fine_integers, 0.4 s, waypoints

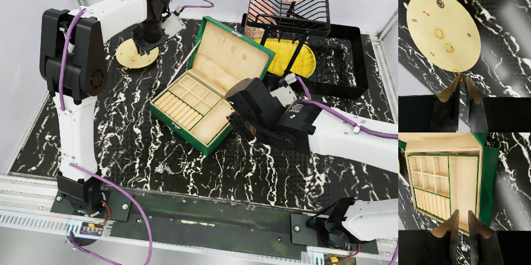R 234 -34 120, 69 18 -70, -43 -67 -60, 13. L 475 266 84, 40 22 -89, -64 -63 -44, 6. Camera -121 8 679, 47 6 -88, 12 -99 0
23369,-3406,12037,-23625,9241,-8694,1292,47455,26642,8384,-25161,10906,-4000,646

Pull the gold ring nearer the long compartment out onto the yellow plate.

29958,-9402,17953,-21455,3750,-11623,6028,53450,28072,5911,-22387,11059,-4790,27
